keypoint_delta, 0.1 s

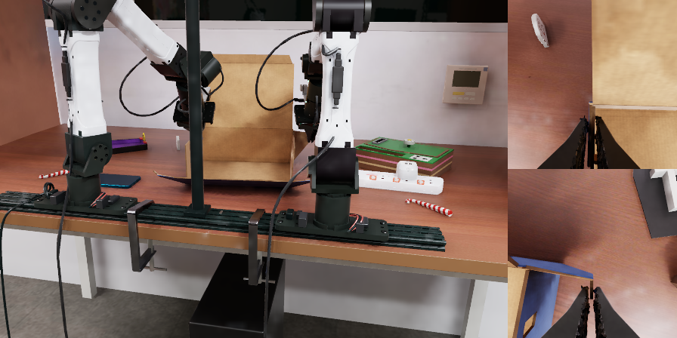R 155 283 1151, -3 86 50, 100 0 6, 2. L -149 273 1173, 4 77 64, 100 2 -8, 5. Camera 367, 0 31 95, 100 -1 0

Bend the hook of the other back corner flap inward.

R483499498534502501524502492 L500500500496500500505500500
